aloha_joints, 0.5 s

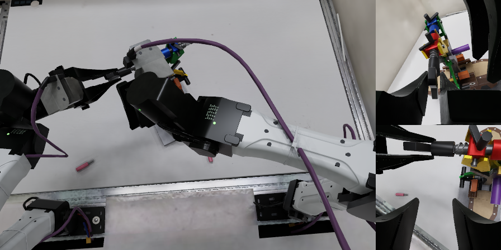R joints 65 86 78 -24 22 29, 231 70 246, 67 54 -50, 50 -83 -23, 50. L joints -9 61 36 26 60 25, 284 116 270, 35 -94 1, -84 -32 -44, 18. Camera -30 -28 804, 33 -1 -94, -7 -100 -1
[-0.159, 1.067, 0.628, 0.454, 1.045, 0.442, 0.20, 1.127, 1.508, 1.357, -0.423, 0.386, 0.507, 0.59]

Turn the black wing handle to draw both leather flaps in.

[-0.221, 0.984, 0.521, 0.469, 0.968, 1.246, 0.00, 1.127, 1.508, 1.357, -0.423, 0.386, 0.507, 0.60]
